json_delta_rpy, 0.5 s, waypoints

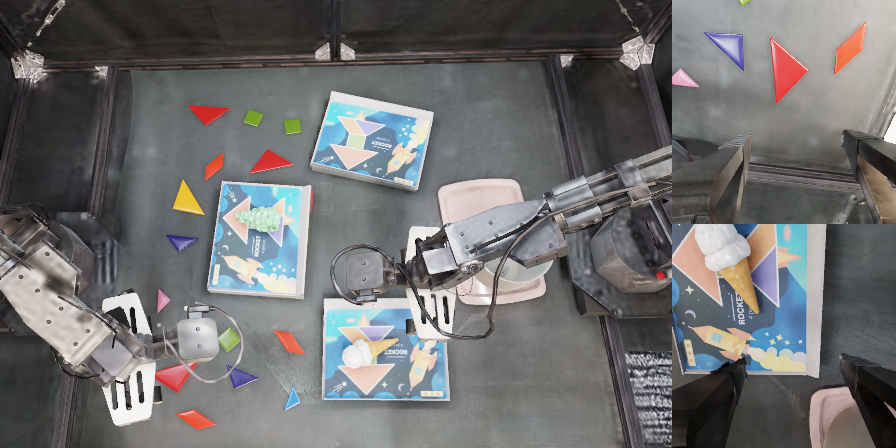R -88 -94 118, -5 14 -99, 100 -3 -5, 61. L -171 276 134, 0 2 -100, -98 -21 -1, 62. Camera -279 25 918, 37 -1 -93, -3 -100 0

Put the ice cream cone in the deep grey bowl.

{"right": {"position": {"x": -48.9, "y": 67.0, "z": -5.1}, "rotation": {"roll": 5.5, "pitch": -1.4, "yaw": 11.6}}}
